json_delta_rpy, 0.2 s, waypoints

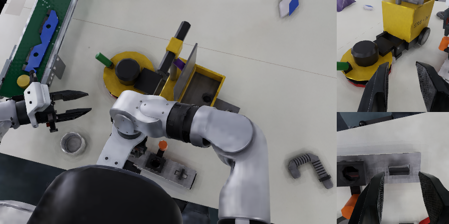R 172 73 75, -26 7 -96, 21 98 1, 36. L 241 185 127, 48 -84 -26, -87 -50 1, 30. Camera 83 -36 761, 27 7 -96, 24 -97 0

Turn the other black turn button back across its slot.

{"right": {"position": {"x": 1.8, "y": -1.4, "z": -11.6}, "rotation": {"roll": -0.4, "pitch": 0.1, "yaw": -2.6}, "grip": 0.45}, "left": {"position": {"x": -0.2, "y": -0.1, "z": -0.1}, "rotation": {"roll": 0.0, "pitch": 0.2, "yaw": 0.0}, "grip": 0.37}}
